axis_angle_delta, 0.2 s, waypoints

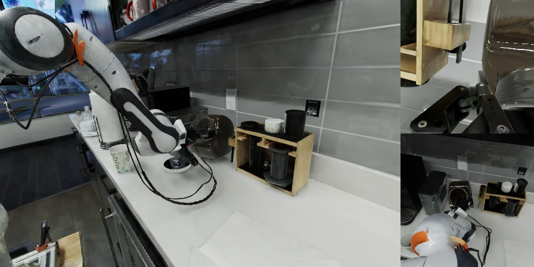R 732 179 165, 99 -13 0, 12 98 -16, 21. Camera 228 -463 445, 51 79 -34, 83 -56 -6

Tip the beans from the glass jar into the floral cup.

position: 0.6 0.3 -1.9; rotation: 0.34 0.94 0.01 2.6; gripper: 0.0
